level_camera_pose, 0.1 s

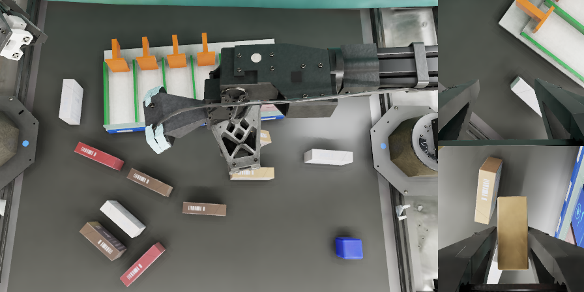R 46 498 121, 8 99 -10, -18 11 98, 19. L -298 461 302, 32 90 31, 68 0 -73, 42. Camera 677, 4 98 21, 100 -4 0
R511624280508599490482511598019 L425615325532590531568500427042

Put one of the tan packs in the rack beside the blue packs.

R502618295480598492486505599007 L425615325532590530568500427043
